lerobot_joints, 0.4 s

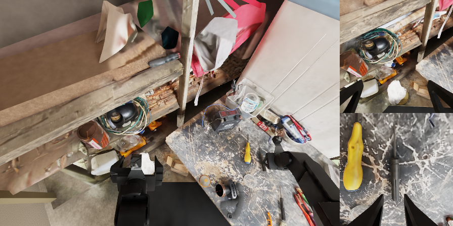R joints 5 26 -2 -59 -25 11 50, 366 -434 55, 13 -1 -99, -8 -100 0, 31. L joints -38 -1 -24 115 -18 25 -23, 329 126 290, 86 9 -50, 3 -99 -14, 99. Torso joints 100. Base. Camera 219 24 790, 49 1 -87, 0 -100 -1
{"right_j1.pos": 4.9, "right_j2.pos": 26.5, "right_j3.pos": -2.0, "right_j4.pos": -58.6, "right_j5.pos": -25.0, "right_j6.pos": 11.1, "right_j7.pos": 50.1, "right_grip.pos": 31, "left_j1.pos": -37.7, "left_j2.pos": -1.1, "left_j3.pos": -24.4, "left_j4.pos": 115.3, "left_j5.pos": -18.3, "left_j6.pos": 25.2, "left_j7.pos": -23.3, "left_grip.pos": 99, "t1.pos": 100.0, "forward.pos": 0.0, "left.pos": 0.0, "turn_left.pos": 0.0}

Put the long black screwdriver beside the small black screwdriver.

{"right_j1.pos": 13.4, "right_j2.pos": 26.9, "right_j3.pos": -5.5, "right_j4.pos": -65.9, "right_j5.pos": -27.0, "right_j6.pos": 9.4, "right_j7.pos": 51.7, "right_grip.pos": 31, "left_j1.pos": -37.7, "left_j2.pos": -1.1, "left_j3.pos": -24.4, "left_j4.pos": 115.3, "left_j5.pos": -18.3, "left_j6.pos": 25.2, "left_j7.pos": -23.3, "left_grip.pos": 99, "t1.pos": 100.0, "forward.pos": 0.0, "left.pos": 0.0, "turn_left.pos": 0.0}
